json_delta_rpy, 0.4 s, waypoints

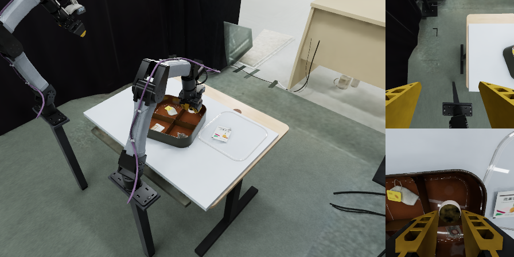R 430 -218 76, 14 1 -99, 26 -97 3, 35. L 268 359 327, 48 2 -88, 2 -100 -1, 93. Camera -313 -887 903, 54 48 -69, 67 -74 0

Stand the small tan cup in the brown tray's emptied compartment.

{"right": {"position": {"x": 10.0, "y": 4.7, "z": -46.2}, "rotation": {"roll": 2.7, "pitch": -4.3, "yaw": 3.7}, "grip": 0.32}, "left": {"position": {"x": 0.0, "y": -0.1, "z": 0.1}}}
